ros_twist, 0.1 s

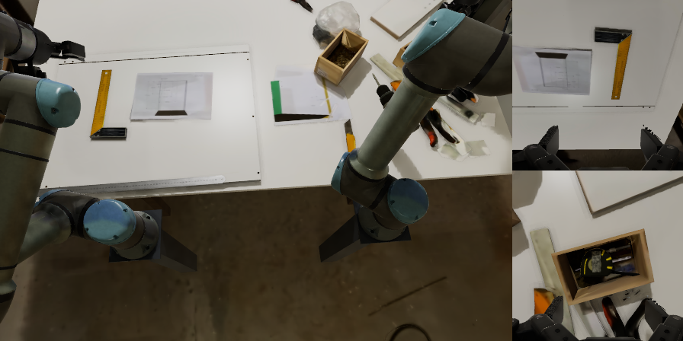R 600 -682 211, 0 0 -100, 28 -96 0, 87. L 372 460 428, 48 -1 -88, 2 100 0, 88. Camera -225 23 1115, 36 -2 -93, -7 -100 0

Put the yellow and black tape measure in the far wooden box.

right_twist: {linear: {x: -0.008, y: -0.013, z: -0.044}, angular: {x: 0.00, y: 0.00, z: 0.00}}
right_gripper: {position: 0.088}
left_twist: {linear: {x: 0.000, y: 0.000, z: 0.000}, angular: {x: 0.00, y: 0.00, z: 0.00}}
left_gripper: {position: 0.088}
